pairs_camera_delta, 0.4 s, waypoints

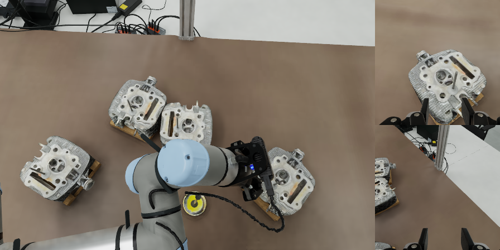R 469 -187 418, -47 -18 86, 67 -71 22, 43. L 184 119 619, 65 18 74, 16 92 -37, 44. Camera 846, 3 -40 -92

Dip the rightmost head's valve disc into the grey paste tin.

R: position x=+0 y=+0 z=+0 rotation rx=-0.2 ry=-0.4 rz=+0.1 grip=+1 | L: position x=+13 y=+19 z=-4 rotation rx=-0.6 ry=+2.4 rz=+1.5 grip=-1
